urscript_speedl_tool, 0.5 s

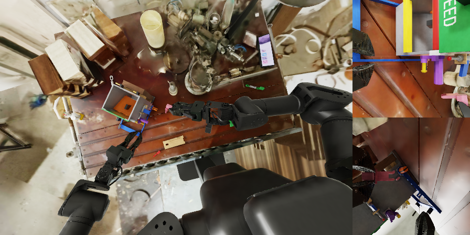R -33 581 52, -90 41 14, -39 -62 -69, 14. L -219 646 -87, 30 73 61, 90 0 -43, 15. Camera 700, -1 100 0, 100 1 0

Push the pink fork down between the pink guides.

speedl(in_tool([-0.019, 0.043, 0.140, 0.36, -0.18, -0.98]), a=5) # right
rq_move(255) # right
speedl(in_tool([0.000, 0.000, 0.000, 0.00, 0.00, 0.00]), a=5) # left
rq_move(215) # left
